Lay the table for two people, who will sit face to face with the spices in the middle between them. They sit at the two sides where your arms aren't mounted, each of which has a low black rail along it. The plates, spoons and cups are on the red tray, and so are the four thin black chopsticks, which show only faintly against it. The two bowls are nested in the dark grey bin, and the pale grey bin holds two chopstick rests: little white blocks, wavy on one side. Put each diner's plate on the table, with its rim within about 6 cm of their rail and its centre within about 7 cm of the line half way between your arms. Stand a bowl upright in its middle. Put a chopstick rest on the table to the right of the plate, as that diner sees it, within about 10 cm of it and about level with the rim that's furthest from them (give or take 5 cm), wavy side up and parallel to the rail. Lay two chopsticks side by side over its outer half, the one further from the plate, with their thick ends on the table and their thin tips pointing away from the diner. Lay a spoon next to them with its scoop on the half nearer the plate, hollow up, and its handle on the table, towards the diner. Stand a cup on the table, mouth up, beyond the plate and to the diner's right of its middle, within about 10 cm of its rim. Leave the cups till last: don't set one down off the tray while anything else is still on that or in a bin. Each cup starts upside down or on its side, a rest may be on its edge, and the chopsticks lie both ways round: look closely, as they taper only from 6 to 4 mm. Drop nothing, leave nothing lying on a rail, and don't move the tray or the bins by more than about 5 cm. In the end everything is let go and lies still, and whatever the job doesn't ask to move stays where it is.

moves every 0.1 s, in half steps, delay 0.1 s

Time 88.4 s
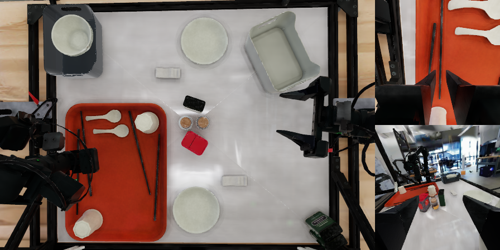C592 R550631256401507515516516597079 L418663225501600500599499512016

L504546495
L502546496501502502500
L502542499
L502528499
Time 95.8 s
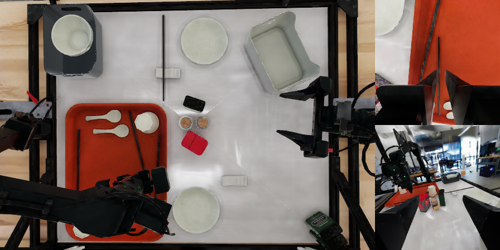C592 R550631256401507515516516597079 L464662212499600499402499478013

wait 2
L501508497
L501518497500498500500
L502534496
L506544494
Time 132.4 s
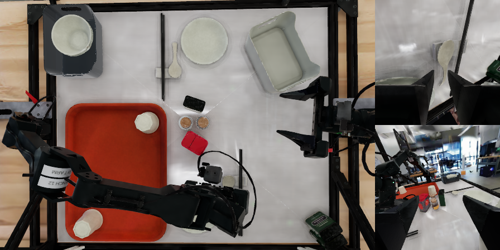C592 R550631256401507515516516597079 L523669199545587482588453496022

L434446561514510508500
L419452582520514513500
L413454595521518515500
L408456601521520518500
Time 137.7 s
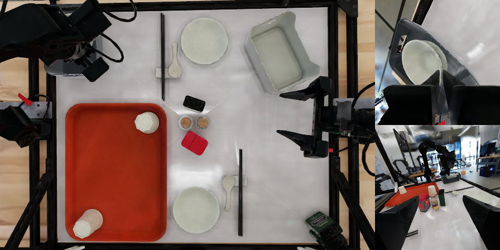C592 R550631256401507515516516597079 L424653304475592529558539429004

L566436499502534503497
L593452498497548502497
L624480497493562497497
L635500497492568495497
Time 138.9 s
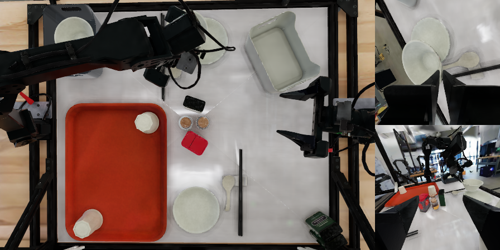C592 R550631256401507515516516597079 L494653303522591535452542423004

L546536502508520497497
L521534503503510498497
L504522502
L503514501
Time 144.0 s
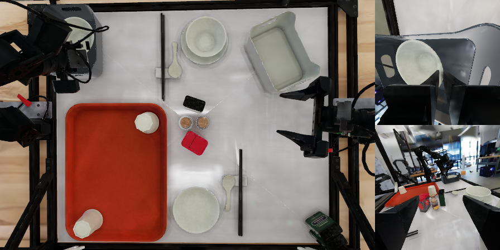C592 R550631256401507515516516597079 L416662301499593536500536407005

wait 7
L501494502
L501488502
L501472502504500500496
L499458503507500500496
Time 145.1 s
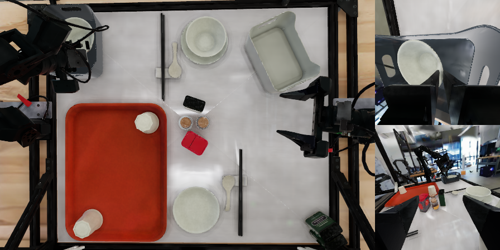C592 R550631256401507515516516597079 L416660301499593536500536407004

L506440494510504501497
L510428486513508499497
L526422462508518502497
L537424443502524503497
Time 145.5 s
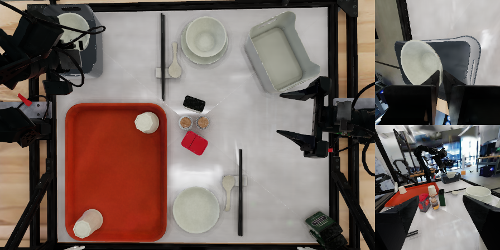C592 R550631256401507515516516597079 L418649299501591541495541409004

L555436418496536505497
L565446404490542504497
L570464394489546505497
L573478390489548505497
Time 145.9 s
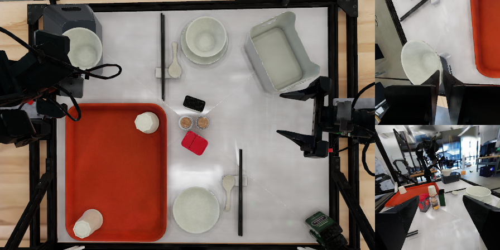C592 R550631256401507515516516597079 L429637282508593537471537412004

L574492389492550503497
L575498386491550501497
L575502386493550500497
L578502387493550497497
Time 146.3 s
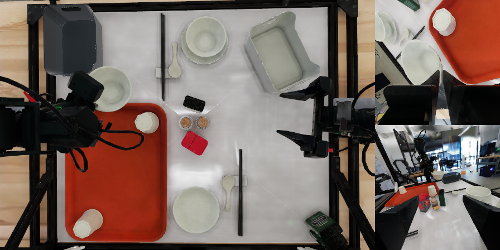C592 R550631256401507515516516597079 L444636259517595526441531425004

L576506388495550496497
L576510388497550495497
L576516388498550494497
L576524388500550493497
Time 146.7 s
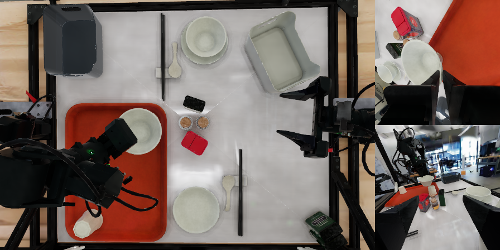C592 R550631256401507515516516597079 L459638237526595515420530449004

L575530391501548490497
L575532391500548488497
L575534391501548487497
L575534391503548486497
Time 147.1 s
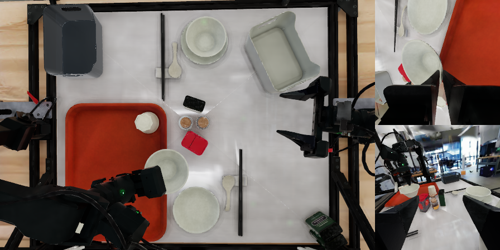C592 R550631256401507515516516597079 L474645214535594504409535478004

L571534396505546485497
L569534400505542485497
L553538424504532488497
L539538442504524491497
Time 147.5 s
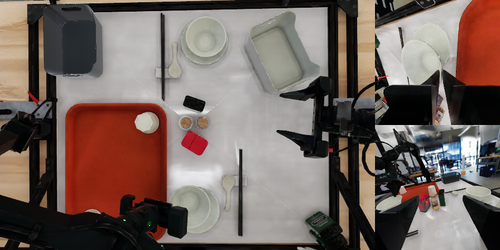C592 R550631256401507515516516597079 L487654194543590495410543508004

L521536470501512494497
L511532488
L503520498
L504510500
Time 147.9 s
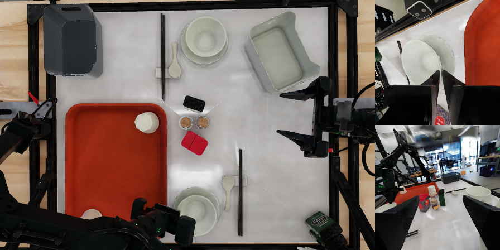C592 R550631256401507515516516597079 L491661188545589492412545516004

L502504499
hold
hold
hold
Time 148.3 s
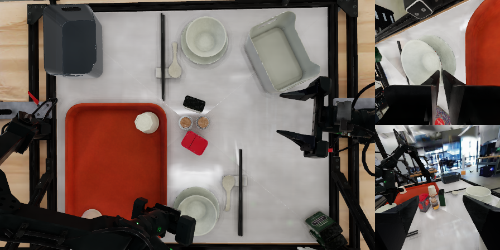C592 R550631256401507515516516597079 L491661188545589492413546515004

L501502502500500500517
L501500502500500500517
L501500502500500500513
hold
hold
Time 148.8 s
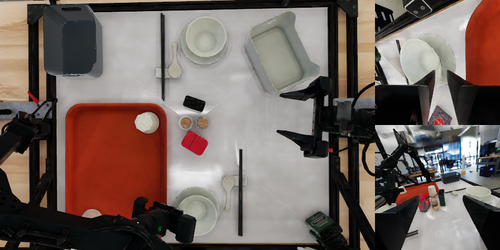C592 R550631256401507515516516597079 L491662189545589492412546515019

hold
L497494499
L494488502
L486476509501500502500
L479464516504502502500
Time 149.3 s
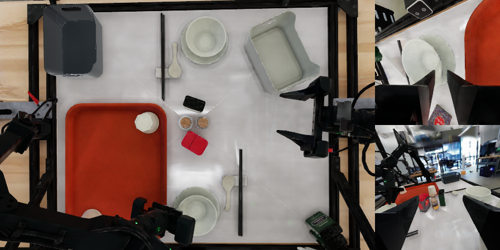C592 R550631256401507515516516597079 L491660189545589492413546515019

L469456541504502507500
L465454567504502514500
L461462598507504522540
L458468617507506526540
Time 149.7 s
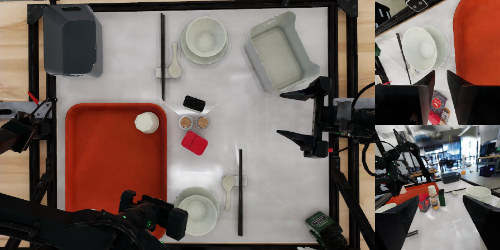C592 R550631256401507515516516597079 L483651201537593494409537518031

L458478628507506526540
L456486629507506529524
L456496629507504529512
L455504630507504529500
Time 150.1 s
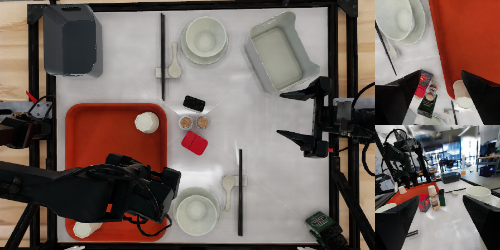C592 R550631256401507515516516597079 L476648224520598497405520522073

L460508620507506526500
L464512608506506525500
L474510575503504517500
L483508548502502511500
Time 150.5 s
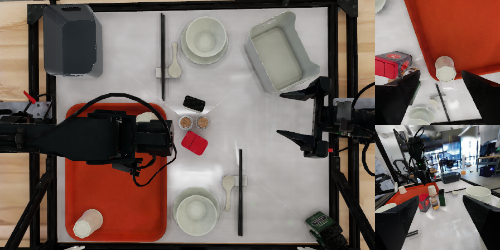C592 R550631256401507515516516597079 L468649247503600500403503526074

L492504521
L498502508
hold
hold
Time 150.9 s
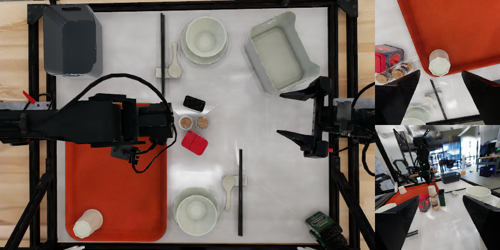C592 R550631256401507515516516597079 L467650251499600501403499526074

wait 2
L500510500
L500520500
L503538501
L503552501
L500554500
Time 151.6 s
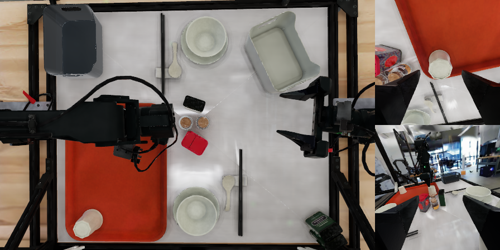C592 R550631256401507515516516597079 L467655251500600501404499526074

L500546500498500501500
L500530500
L500520500
L500508500500500500460
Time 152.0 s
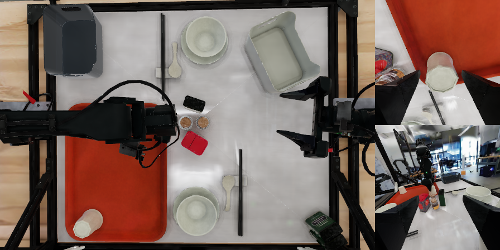C592 R550631256401507515516516597079 L467663251499600500403499526074

L500504500500500500460
L500500500500500500460
L500500500500500500460
L500500500500500500460
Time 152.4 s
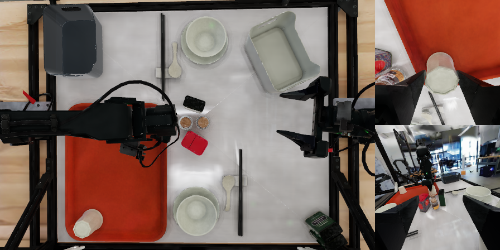C592 R550631256401507515516516597079 L467664251499600500403499526054

L500500500500500500460
R492498503496498500500 L500494500
R485496507489498502500 L500488500
R466490514476494503500 L501474502501498497490
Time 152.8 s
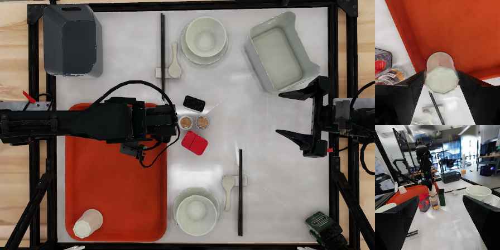C592 R549631257401508514516517597079 L467663251499600500403499526054

R451486519465490505500 L504462502500498493490
R433482528450486508500 L518450510503500472490
R419484532440482510500 L531442518506502454490
R410496538434482508500 L551434529511504427490
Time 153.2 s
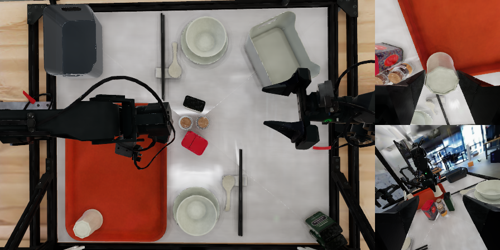C592 R538628261400508505508544589079 L469655252511599501404511526054

R406512538432480508500 L563430536514506410490
R415524535438482506500 L567430538517504404490
R426534533446484504500 L564430538516504405490
R449532520463488502500 L555444534515504415490
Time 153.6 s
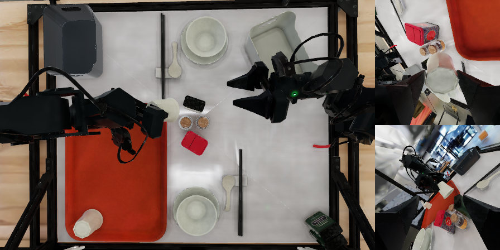C592 R520631268400504491497580560079 L482642259566575509427560533054

R468522513477492501500 L550456530515502422490
R486512504488496500500 L541476524514502432490
R496506500 L536488522511500439490
L531496518510500449490
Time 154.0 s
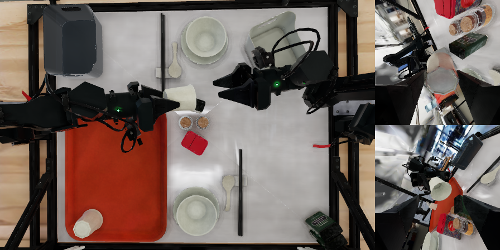C592 R515635271401501486495588547079 L492635265594531513467585541054

L528500518509500454490
L519500512506500468490
L511500507503500479490
L507498503502500492490
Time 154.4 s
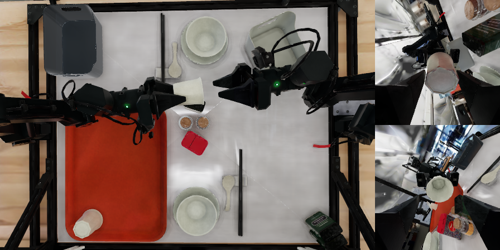C592 R515635271401501486495588547079 L497635268599503513491589546054

hold
hold
hold
L500496500
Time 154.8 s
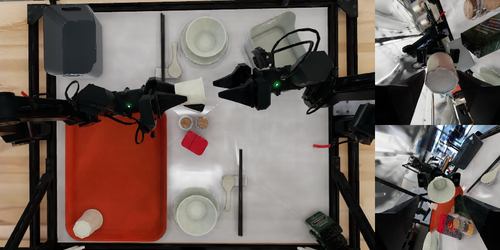C592 R515635271401501486495588547079 L498636268599502513492589546054

hold
hold
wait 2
R494500502
R488500500
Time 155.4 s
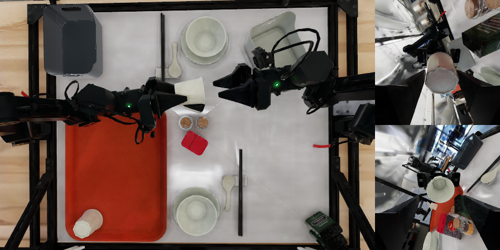C592 R515635271401501486495588547079 L498635268599501513493589546054

R474498500
R464498499
R461496499
R461496499
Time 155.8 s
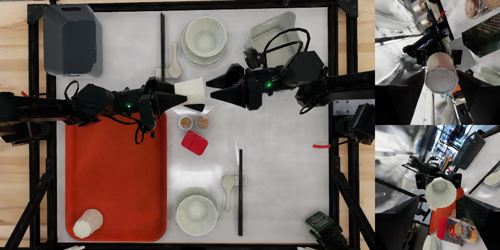C592 R509635270401502486495588547079 L498635268599501513493589546054

R470498498
R478498499
R491500501501500502460
R497500499501500502460
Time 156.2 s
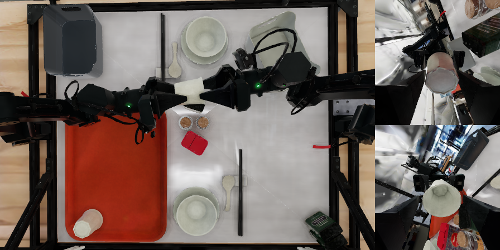C592 R504635270401502486495588547073 L498635268599501513493589546054

R500500500501500502460
R500498500502500499460
R499498503502500499460
R500498500500500500460
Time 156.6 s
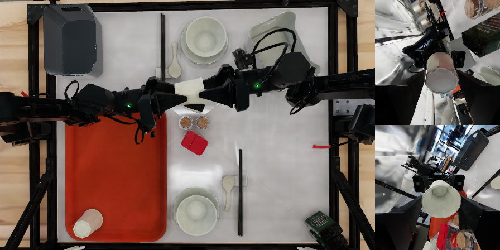C592 R504635270401501486495588547065 L498635268599501513493588546054

hold
hold
hold
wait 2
L500500500500500500522
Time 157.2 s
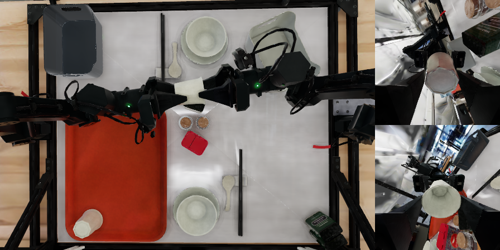C592 R504635270401502486495588547065 L498635269599501513493588546054

L500498500501500497522
L500500500500500500519
L500500500
R506500501 L497502499
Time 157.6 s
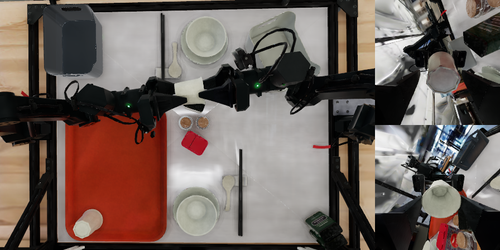C592 R504635270401502486495588547065 L498635268599501513493589546074

R511500502 L494500499
R518502505501502494490 L485500498
R520502506501500490490 L479502497
R514502508501500476490 L473502495
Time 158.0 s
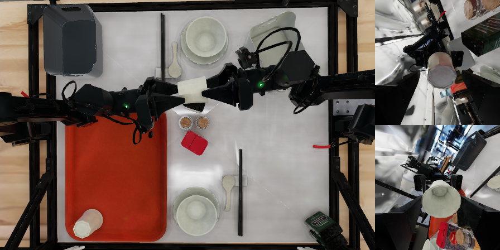C592 R506635271401504486497588548065 L496635268599501513493589546074

R505502508502500466490 L469502496
R496502509503502453490 L460500490
R491502513505502447490 L454498487499500503500
R489500516506504442490 L443498470497500514500
